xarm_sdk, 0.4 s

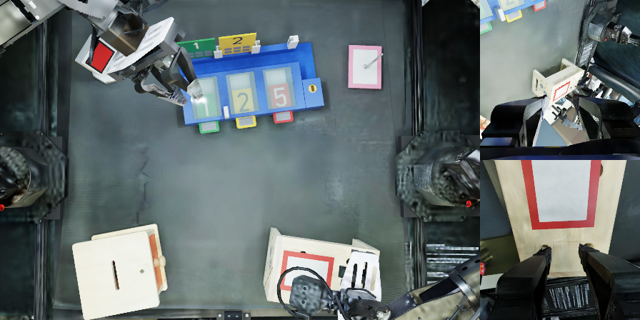R -197 -206 164, -1 0 -100, 99 -16 -1, 29. L 123 68 287, -44 -67 -60, 9 -70 71, 28. Camera -1 1 853, 5 -2 -100, 0 -100 2
right.set_servo_cartesian([-197.4, -205.6, 164.1, -179.7, 0.2, 80.6])
right.set_gripper_position(392)
left.set_servo_cartesian([123.4, 68.2, 286.6, 129.9, 21.5, -16.6])
left.set_gripper_position(376)

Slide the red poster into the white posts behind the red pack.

right.set_servo_cartesian([-196.5, -205.9, 160.7, -180.3, 0.1, 80.8])
right.set_gripper_position(400)
left.set_servo_cartesian([90.2, 62.0, 301.7, 132.0, 39.3, -9.0])
left.set_gripper_position(381)
